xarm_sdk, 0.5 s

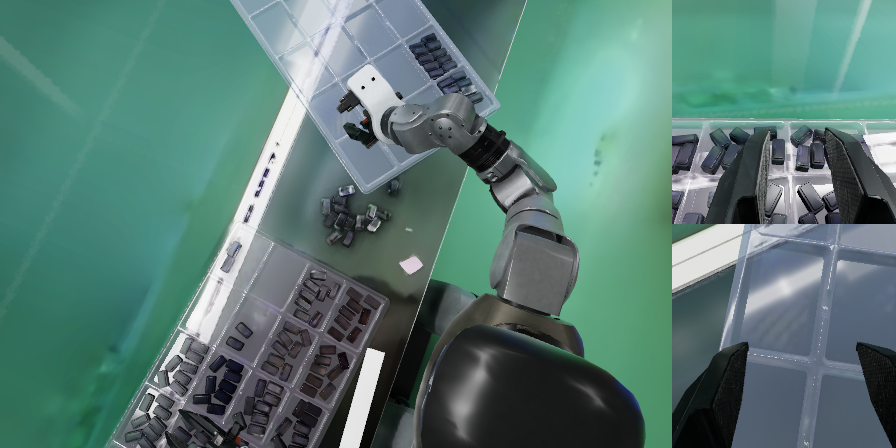R 263 -352 68, 56 -28 -78, -45 -89 0, 60. L 331 188 120, 94 -17 -30, -16 -99 4, 29. Camera 169 2 881, 8 -20 -98, -93 -36 0
right.set_servo_cartesian([262.8, -351.6, 68.5, -179.9, -38.8, -26.6])
right.set_gripper_position(617)
left.set_servo_cartesian([331.2, 188.5, 120.4, 171.9, -72.2, -1.5])
left.set_gripper_position(301)

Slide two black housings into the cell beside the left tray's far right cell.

right.set_servo_cartesian([202.7, -413.5, 71.5, -179.7, -39.3, -33.7])
right.set_gripper_position(614)
left.set_servo_cartesian([331.4, 188.5, 120.4, 171.8, -72.2, -1.4])
left.set_gripper_position(292)
